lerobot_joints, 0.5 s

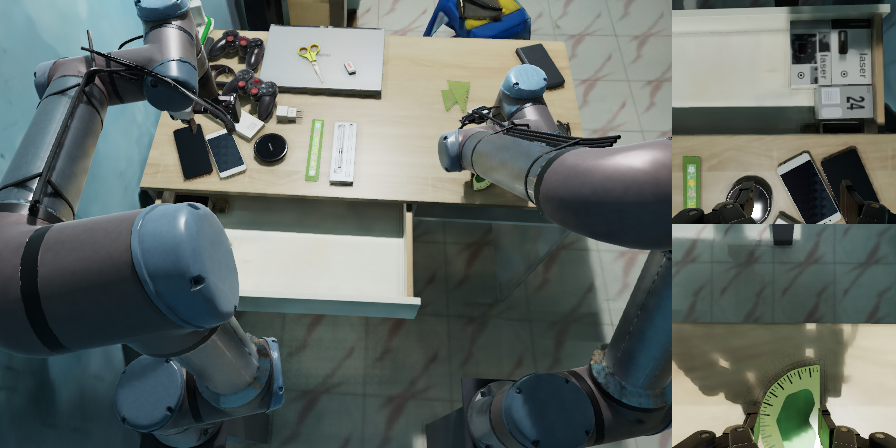R joints -77 -114 -111 -45 90 15, 566 -313 16, 0 0 -100, 2 100 0, 49. L joints -76 -94 -104 -73 90 16, 520 300 213, 0 0 -100, 3 100 0, 72. Camera -84 -6 997, 45 4 -89, 5 -100 -2
{"right_j1.pos": -76.9, "right_j2.pos": -114.3, "right_j3.pos": -111.0, "right_j4.pos": -44.9, "right_j5.pos": 90.1, "right_j6.pos": 15.3, "right_grip.pos": 56, "left_j1.pos": -76.2, "left_j2.pos": -93.9, "left_j3.pos": -103.8, "left_j4.pos": -72.6, "left_j5.pos": 90.2, "left_j6.pos": 16.1, "left_grip.pos": 82}

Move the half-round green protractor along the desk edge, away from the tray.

{"right_j1.pos": -76.9, "right_j2.pos": -114.4, "right_j3.pos": -111.1, "right_j4.pos": -44.9, "right_j5.pos": 90.1, "right_j6.pos": 15.4, "right_grip.pos": 16, "left_j1.pos": -76.2, "left_j2.pos": -93.9, "left_j3.pos": -103.8, "left_j4.pos": -72.6, "left_j5.pos": 90.2, "left_j6.pos": 16.1, "left_grip.pos": 83}
